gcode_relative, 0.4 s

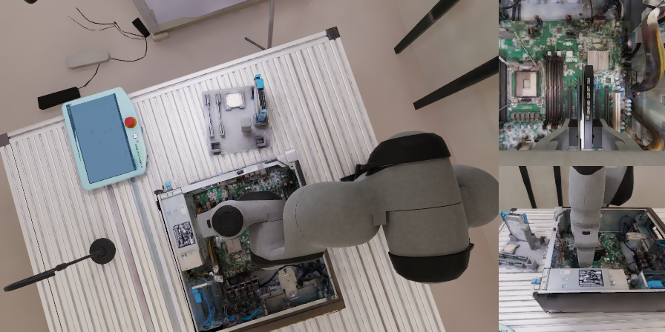R 428 138 109, 0 1 -100, 89 45 1, 14. Camera 390 69 1169, 1 -8 -100, -99 -17 0

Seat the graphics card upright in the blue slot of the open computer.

G91 G1 X0.3 Y-0.7 Z-0.8 A0.0 B0.0 C0.0 S0.0
